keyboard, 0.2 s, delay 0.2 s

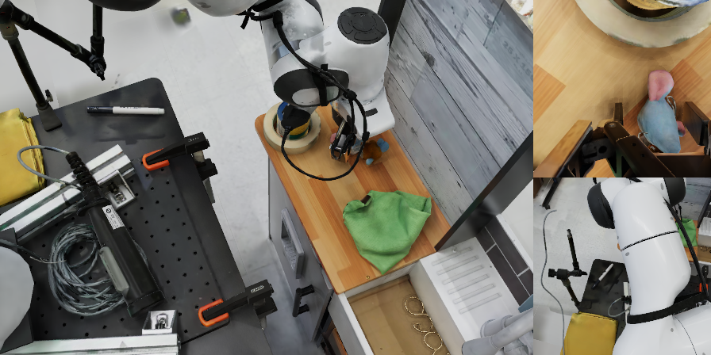R 161 909 540, 8 100 3, 41 -6 91, 60. Camera 923, 0 89 46, 100 0 0

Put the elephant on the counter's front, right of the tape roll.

> x4
